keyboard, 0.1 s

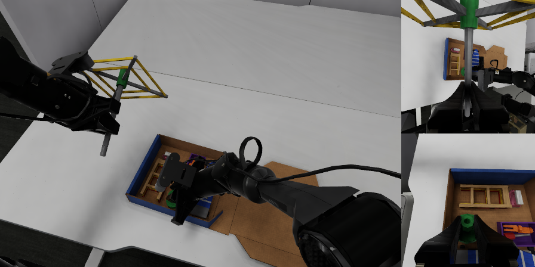R -66 641 288, -57 80 18, 30 0 95, 23. L -169 421 322, 46 87 17, 88 -42 -23, 10. Camera 689, 0 81 59, 100 0 0

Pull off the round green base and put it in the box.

R> f3 x14 L> x10
